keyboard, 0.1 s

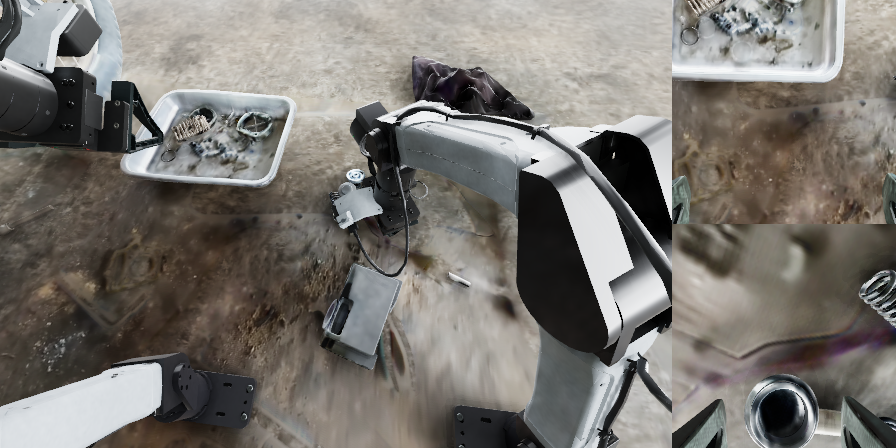R 68 536 279, -1 100 1, -35 -1 94, 57. L -273 252 253, 5 89 46, 99 -1 -10, 98. Camera 562, -5 89 45, 100 5 0

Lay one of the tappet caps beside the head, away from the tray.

-
